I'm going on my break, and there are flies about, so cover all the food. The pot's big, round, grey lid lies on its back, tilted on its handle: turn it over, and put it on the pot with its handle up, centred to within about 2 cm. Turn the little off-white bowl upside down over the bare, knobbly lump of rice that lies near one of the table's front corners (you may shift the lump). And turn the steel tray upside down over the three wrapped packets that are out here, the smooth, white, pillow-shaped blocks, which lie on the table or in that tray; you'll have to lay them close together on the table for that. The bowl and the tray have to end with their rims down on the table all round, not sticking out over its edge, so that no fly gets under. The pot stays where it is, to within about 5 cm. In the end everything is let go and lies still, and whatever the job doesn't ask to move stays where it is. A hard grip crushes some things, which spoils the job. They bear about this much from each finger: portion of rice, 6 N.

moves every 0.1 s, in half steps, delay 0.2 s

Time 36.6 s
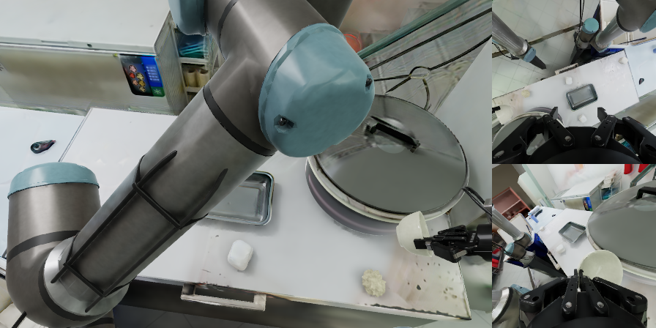C555 R601665318429565526565547560004 L515602343485599508414483548087

R475458512503504520496
R489478506501502510496
R496490503
R498496502
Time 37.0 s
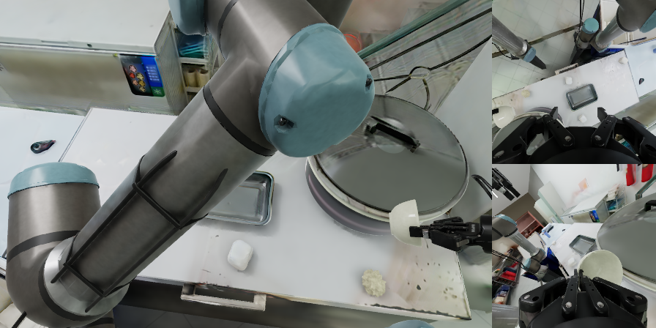C555 R596657320421554528558555560004 L515602343485599508414483548087

hold
hold
hold
hold
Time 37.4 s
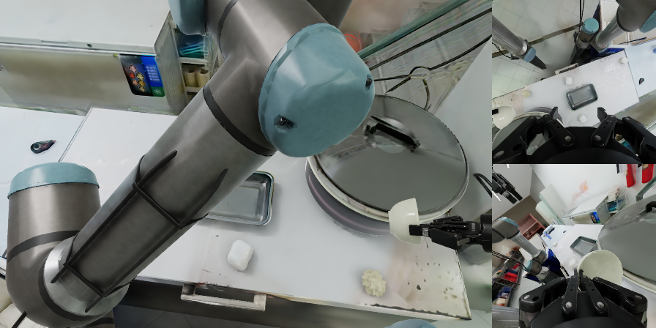C555 R596656320420553528558556560004 L515602343485599508414483548087

R492502499500498502496
R467504499504494512496
R431504498506490525496
R388500496510484543496
R351494494513482559496
R325484494515484573496
R309472492514488583496
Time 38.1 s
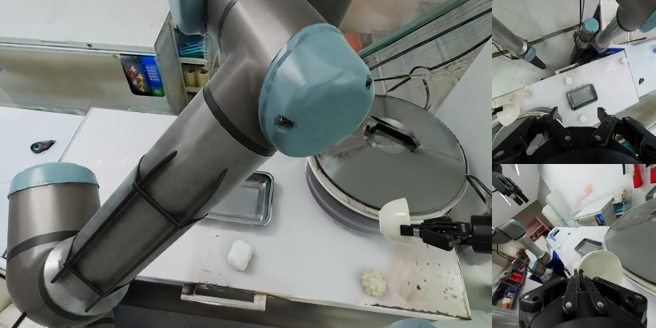C555 R586656320413542526548560564004 L515602343485599508414483548087

R307462494513494589496
R314452497510502592496
R329450503503510589496
R348452508496518581496
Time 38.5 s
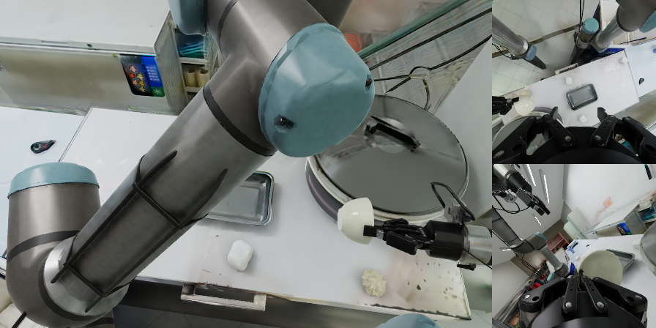C555 R563653319403508522522568570004 L515602343485599508414483548087

R369458513489522572496
R389468516483522559496
R410478517479522548496
R430488517479518537496
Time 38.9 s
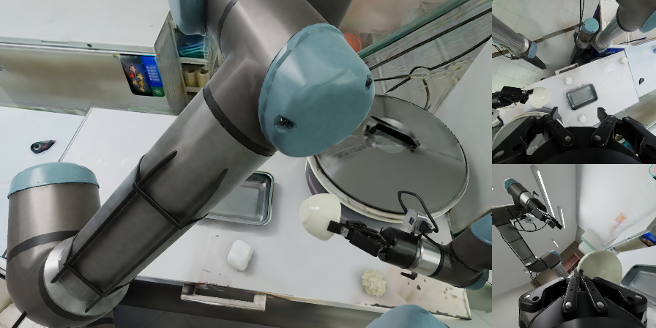C555 R545647320408476529503573569004 L515602343485599508414483548087

R449494512483514525496
R469498507488508516496
R482498505493504509496
R490500501495502505496
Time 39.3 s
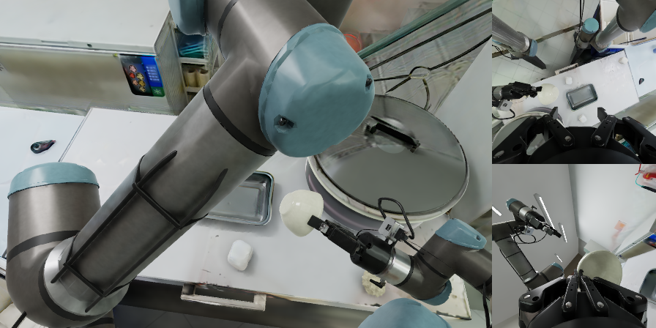C555 R537646322414465538497578563004 L515602343485599508414483548087

R494500501
hold
hold
hold
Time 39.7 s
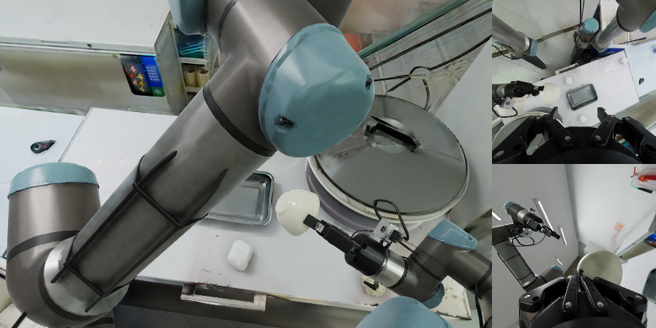C555 R536646322415465540496579561004 L515602343485599508414483548087

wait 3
L502502500
L508508501497496496500
L516516502497490492500
L529526504494484487500
L539534504491478479500
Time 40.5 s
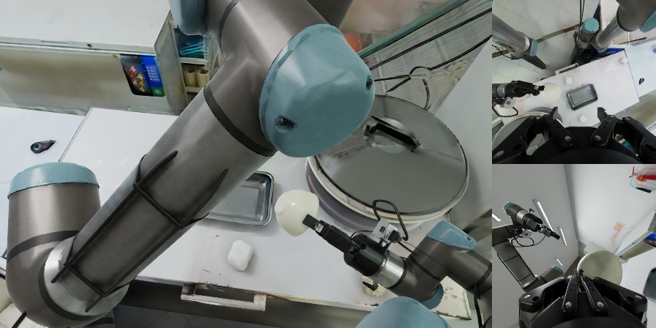C555 R536646322415464540495579561004 L515602343486599508414484548087

L552544506488470473500
L562554507485464468500
L568562508483460464500
L572570509480456459500
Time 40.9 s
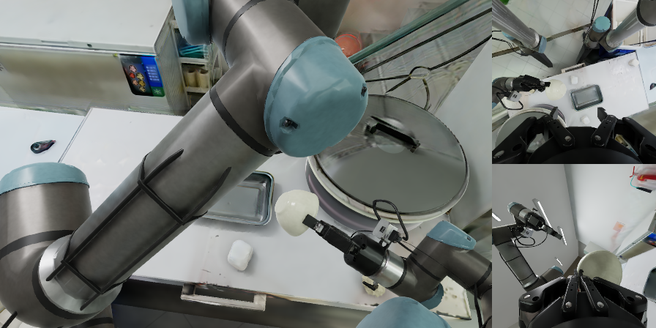C555 R536646322415464540495579561004 L521607344494600503408493539087

L572576511477452457500
L570580512475450453500
L565582513473450452500
L556584512468450450500
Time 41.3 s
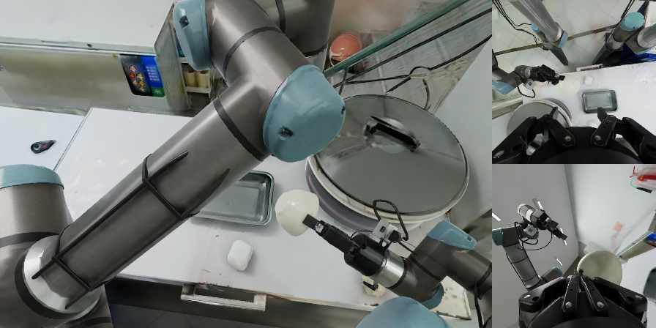C555 R536646322415465540495579561004 L530616345511599495403512521087

L546582509466450448500
L533582505466452446500
L520578499464454447500
L505576491464458449500
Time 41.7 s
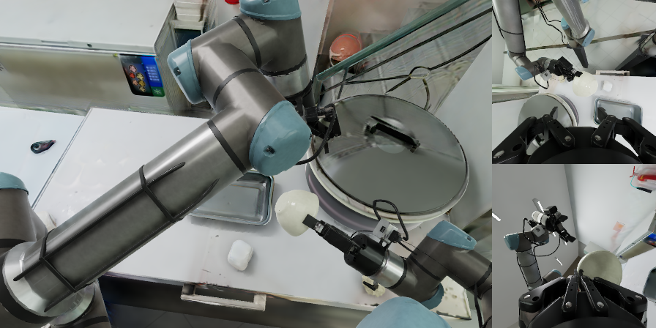C555 R536646322415465540495579561004 L537626347534593487406534497087

L490572485464462451500
L476568477465466453500
L463562469465470455500
L454556462467474456500
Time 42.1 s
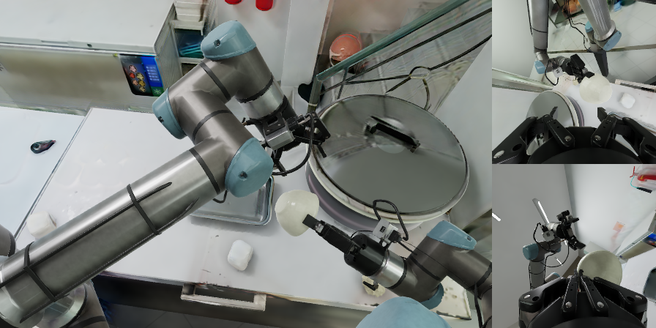C555 R536646322415465540495579561004 L537635346555581482417551475087

L445552458470478460500
L440546452472482462500
L438540453475486467500
L440534452477490471500
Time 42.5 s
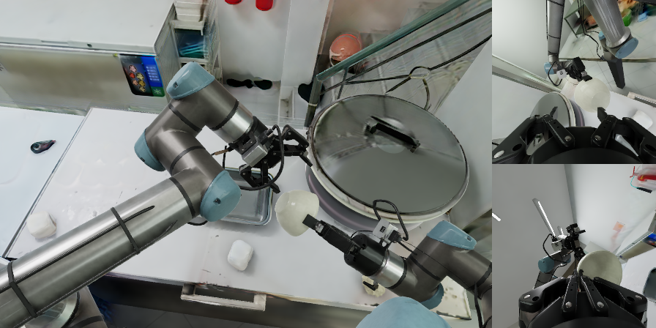C555 R536646322415465540495579561004 L532642342571567478431560459087

L447528455480492477500
L456522462485494482500
L467516470490496487500
L477510481493498491500
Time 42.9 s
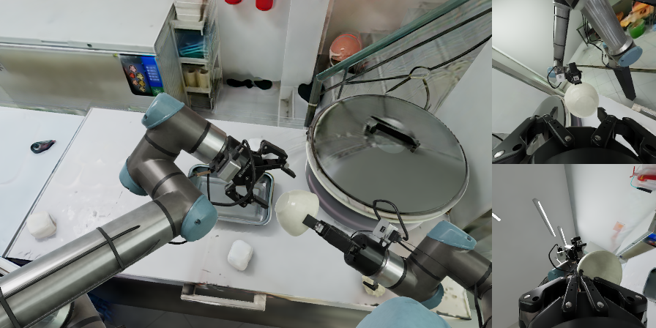C555 R536646322415465540495579561004 L525646336579556476440563451087

L486506488497498494500
L493502495
L495500497
hold
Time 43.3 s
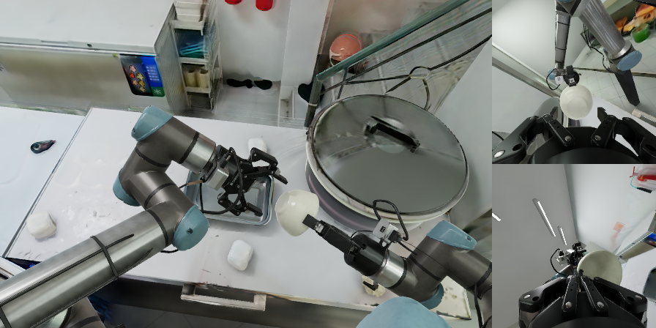C555 R536646322415465540495579561004 L523648334581553475443564448087

hold
hold
hold
hold
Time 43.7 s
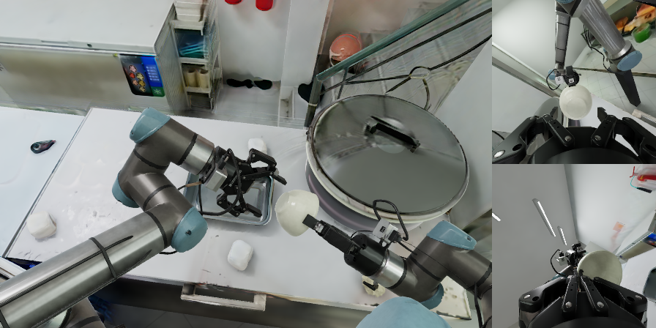C555 R536646322415465540495579561004 L523648334582553476443564448087

hold
L510506499500500498488
L516510496500500498488
L523514494499498496488
L525518492
L525518492499498496493
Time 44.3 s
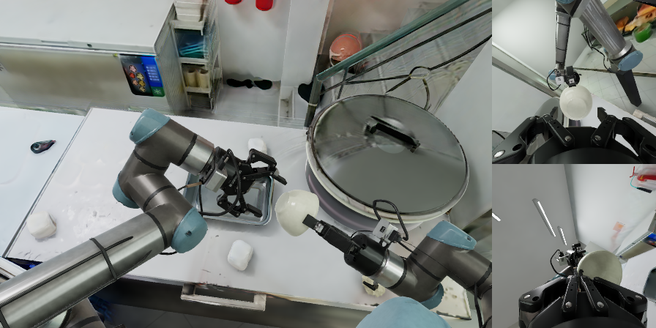C555 R536646322415465540495579561004 L524648333582552476444565448082

L525516492
L521514493
L519514495500498498511
L518514495500498500511
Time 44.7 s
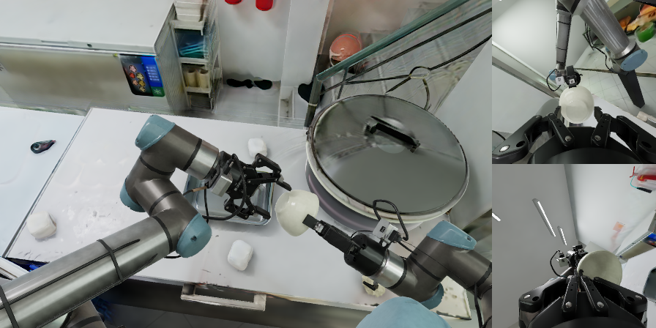C555 R536646322415465540495579561004 L526650332583550477445565448075

L518512495500500500511
L516512496500500500511
L516512498500500500506
L514510498
